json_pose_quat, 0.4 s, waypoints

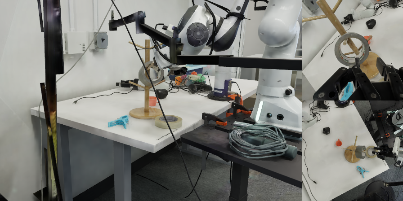R 352 221 228, 79 -42 -44, -60 -66 -45, 40. Camera -438 1035 391, 71 -66 -25, -68 -73 1
{"arm": {"position": [0.352, 0.221, 0.228], "rotation": [0.010, -0.742, 0.412, -0.528], "gripper": 0.040}}

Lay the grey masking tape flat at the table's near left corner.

{"arm": {"position": [0.410, 0.182, 0.191], "rotation": [0.036, -0.749, 0.398, -0.529]}}
